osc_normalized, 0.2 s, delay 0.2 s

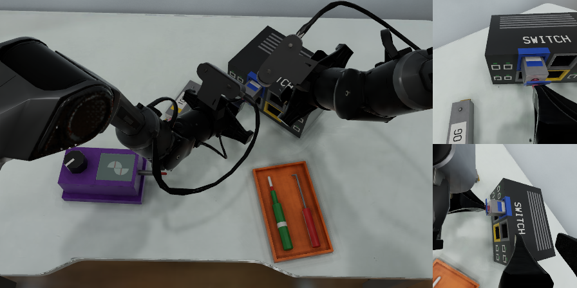R 419 -142 166, 68 18 -71, 63 -64 45, 47. L 431 -49 73, 66 -56 -50, -65 -76 -1, 0. Camera 1 0 707, 48 -1 -88, 0 -100 1

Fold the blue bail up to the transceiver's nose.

[0.000, 0.000, 0.000, 0.000, 0.000, 0.000, 0.04, 0.007, -0.004, 0.002, 0.000, 0.000, 0.000, 1.00]
